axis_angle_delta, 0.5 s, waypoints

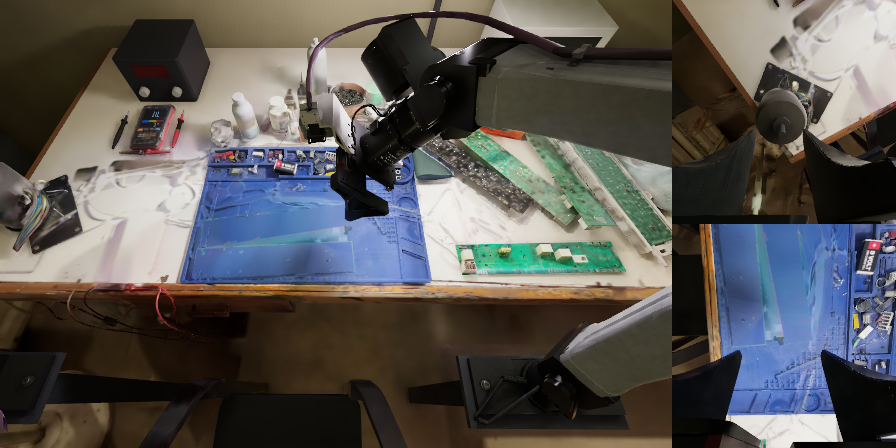R 273 -139 119, 0 66 -75, 100 -1 -1, 87. L 326 491 205, 41 -29 -86, -51 -86 4, 51. Camera -19 -122 524, 49 1 -87, 1 -100 0

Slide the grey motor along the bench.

right position: 0.0 0.0 0.0; rotation: -0.67 0.47 -0.57 0.1; gripper: 8.7
left position: -4.6 4.9 0.2; rotation: -0.15 -0.42 -0.89 10.4; gripper: 5.2
